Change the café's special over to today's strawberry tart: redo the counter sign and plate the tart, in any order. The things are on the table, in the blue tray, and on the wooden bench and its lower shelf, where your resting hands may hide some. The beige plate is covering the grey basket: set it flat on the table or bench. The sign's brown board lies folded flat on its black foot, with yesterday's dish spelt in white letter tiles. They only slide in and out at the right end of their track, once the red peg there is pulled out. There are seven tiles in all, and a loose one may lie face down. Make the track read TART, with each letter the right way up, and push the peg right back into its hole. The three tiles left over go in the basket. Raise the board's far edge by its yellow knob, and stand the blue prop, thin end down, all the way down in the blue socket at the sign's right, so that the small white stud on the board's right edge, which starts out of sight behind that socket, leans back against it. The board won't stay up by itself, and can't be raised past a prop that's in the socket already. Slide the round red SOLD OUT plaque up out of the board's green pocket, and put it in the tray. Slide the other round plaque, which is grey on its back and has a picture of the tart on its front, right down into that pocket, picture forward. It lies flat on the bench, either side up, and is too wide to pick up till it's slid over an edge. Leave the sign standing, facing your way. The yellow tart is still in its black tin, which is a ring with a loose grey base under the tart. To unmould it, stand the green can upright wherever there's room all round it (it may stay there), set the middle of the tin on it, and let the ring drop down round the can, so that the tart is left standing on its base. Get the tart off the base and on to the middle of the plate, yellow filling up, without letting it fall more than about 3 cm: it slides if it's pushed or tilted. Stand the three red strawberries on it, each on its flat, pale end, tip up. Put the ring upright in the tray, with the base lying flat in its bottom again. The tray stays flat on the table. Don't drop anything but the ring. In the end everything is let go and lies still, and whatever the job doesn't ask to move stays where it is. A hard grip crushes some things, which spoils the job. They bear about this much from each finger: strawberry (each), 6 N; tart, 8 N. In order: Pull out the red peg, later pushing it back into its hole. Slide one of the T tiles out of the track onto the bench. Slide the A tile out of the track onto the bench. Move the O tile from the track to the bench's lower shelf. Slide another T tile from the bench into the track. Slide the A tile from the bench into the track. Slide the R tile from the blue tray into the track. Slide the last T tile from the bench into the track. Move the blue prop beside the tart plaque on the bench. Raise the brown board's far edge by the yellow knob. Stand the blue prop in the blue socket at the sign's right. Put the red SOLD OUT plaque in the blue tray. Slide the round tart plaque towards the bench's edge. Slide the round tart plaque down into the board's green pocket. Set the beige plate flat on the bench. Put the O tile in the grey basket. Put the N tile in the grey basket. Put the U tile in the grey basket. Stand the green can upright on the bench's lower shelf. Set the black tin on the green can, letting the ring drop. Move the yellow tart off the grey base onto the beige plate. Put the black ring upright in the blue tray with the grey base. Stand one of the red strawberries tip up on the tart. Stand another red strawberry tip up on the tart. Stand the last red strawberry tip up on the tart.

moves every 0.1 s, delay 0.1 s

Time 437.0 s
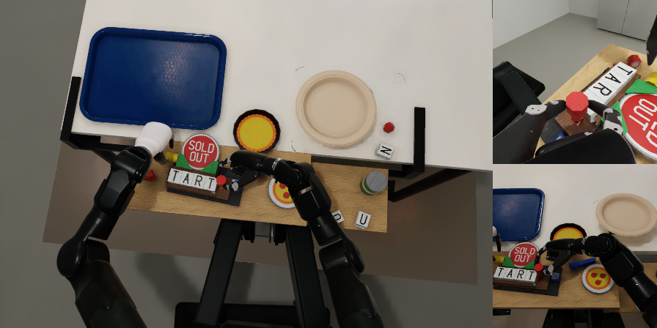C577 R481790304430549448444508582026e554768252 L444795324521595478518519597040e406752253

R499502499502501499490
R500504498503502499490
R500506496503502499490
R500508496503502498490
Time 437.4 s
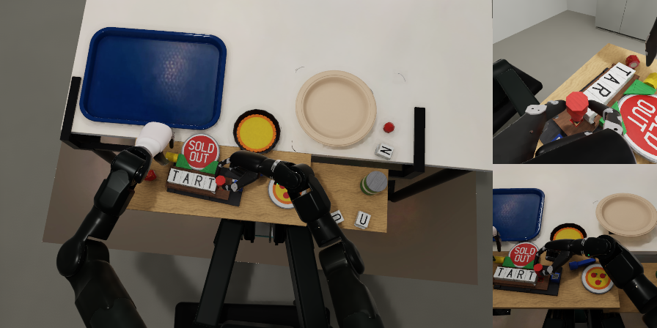C577 R480790304430551450445505583026e554769251 L444795324521595477518519597040e406752253

R500508496
R499508497
R500506498
R500506499
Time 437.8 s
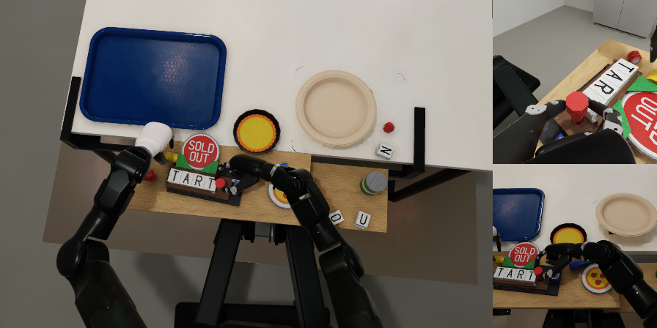C577 R480793303430553452446504584026e554771249 L444795324521595477518519597040e406752253

R500507500
R500506500
R501505499
R501503499e504498502
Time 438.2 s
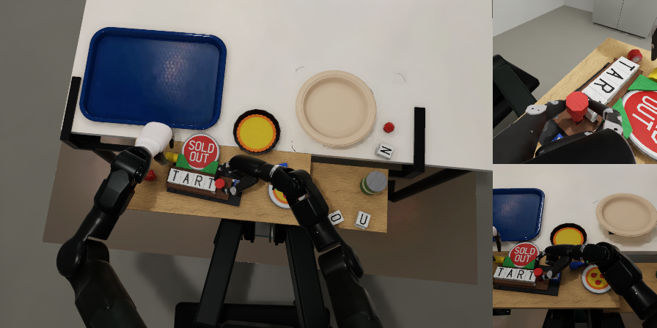C577 R480794303429553453446503584026e554772249 L444795324521595477518519597040e406752253

R501503499e504498502
R502502499
R502502500
hold
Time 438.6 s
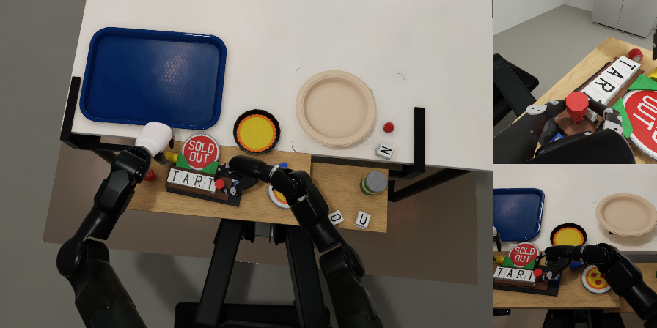C577 R480795303430553453446503584026e555772249 L444795324521595477518519597040e406752253

R501504499
R501507500
R500508500
R500505500
R500502500
